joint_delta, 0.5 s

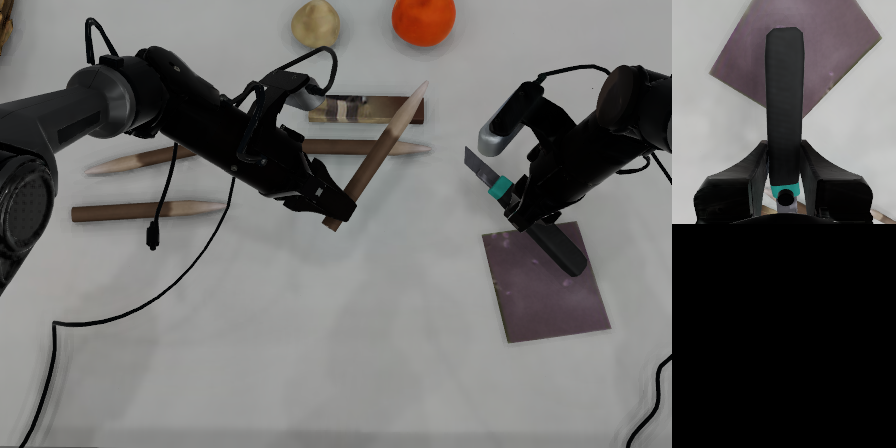R joints 6 120 -68 24 43 -56, 357 -169 73, 1 28 -96, -76 62 18, 26. L joints -17 125 -75 -58 61 62, 326 35 131, -18 -74 -65, 57 46 -68, 17. Camera -12 14 861, 40 3 -92, 3 -100 -1

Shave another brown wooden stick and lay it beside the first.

R546493586339465751474 L475523426644456518483
